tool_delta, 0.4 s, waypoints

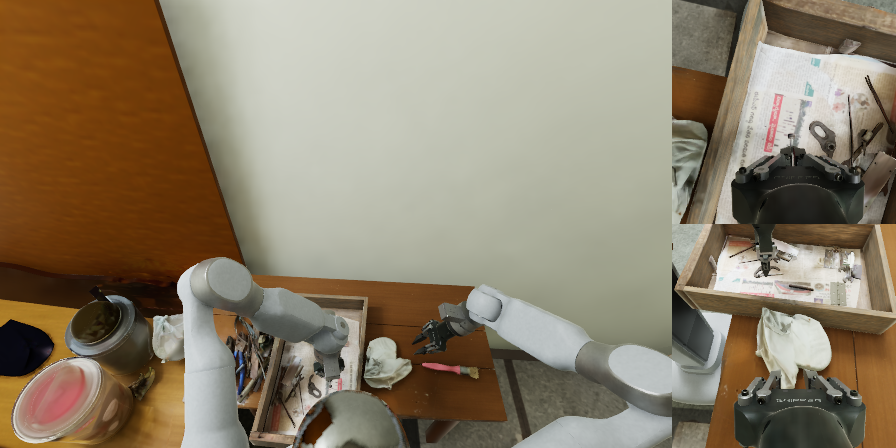R 249 1045 437, -49 87 -1, -1 0 100, 30. L -18 1145 373, 1 100 -8, -99 0 -15, 4. Camera 1200, 0 74 68, 100 0 0

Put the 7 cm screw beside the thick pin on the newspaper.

R500500500500500500501 L463483501499501521496
